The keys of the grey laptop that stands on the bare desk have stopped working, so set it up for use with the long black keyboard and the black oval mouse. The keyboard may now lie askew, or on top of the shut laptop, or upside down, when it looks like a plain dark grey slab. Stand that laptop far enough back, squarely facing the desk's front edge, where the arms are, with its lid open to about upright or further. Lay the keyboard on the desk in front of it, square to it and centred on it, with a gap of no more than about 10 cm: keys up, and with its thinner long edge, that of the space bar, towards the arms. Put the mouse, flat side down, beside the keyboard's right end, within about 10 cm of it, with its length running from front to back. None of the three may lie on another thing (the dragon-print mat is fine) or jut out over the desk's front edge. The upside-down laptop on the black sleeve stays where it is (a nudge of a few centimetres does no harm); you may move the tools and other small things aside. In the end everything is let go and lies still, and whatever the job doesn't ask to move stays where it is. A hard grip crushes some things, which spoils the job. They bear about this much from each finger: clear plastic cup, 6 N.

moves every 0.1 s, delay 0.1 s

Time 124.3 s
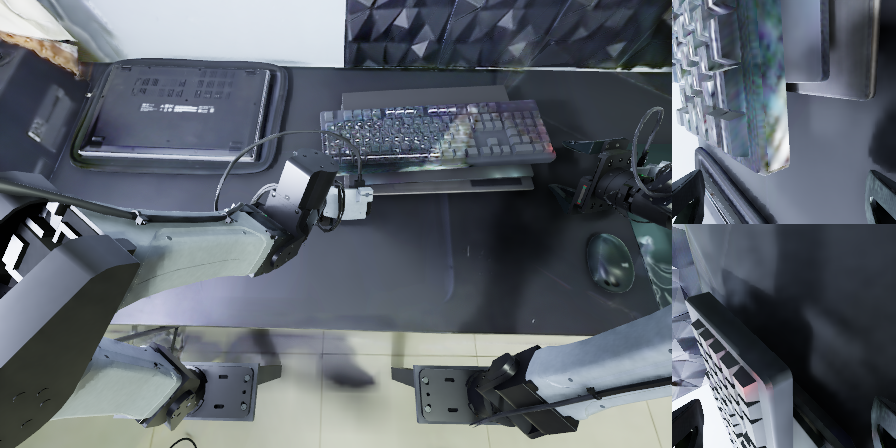C567 R604629338472558576503580440083 L492631331518561577499579438081

R495493515502496503500 L506489511504498496500
R494493511501497504500 L505488510504498497500
R493493508501497504500 L505488510504498497500
R493492507502497503500 L504488510504498497500
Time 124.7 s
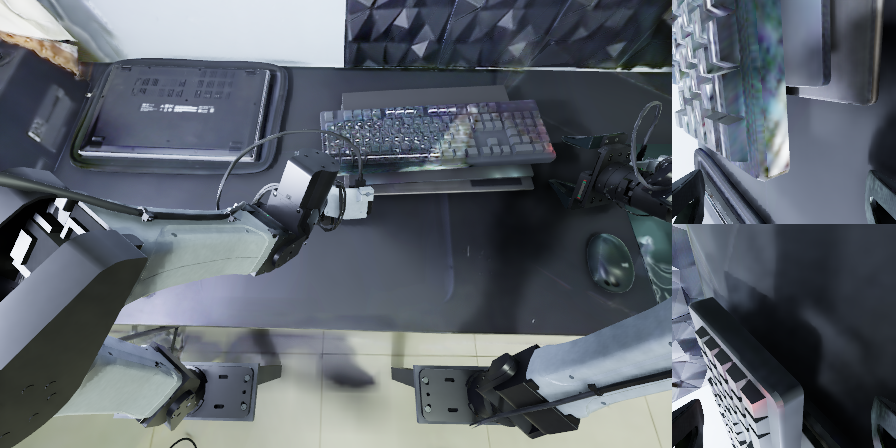C567 R605630340471558576503580440083 L492631331518561577499579438081

R492492507502497503500 L504488510504498497500
R493492507502497503500 L503490508503498497500
R494493506502498503500 L502494505502498498500
R496496504501499502500 L500498502
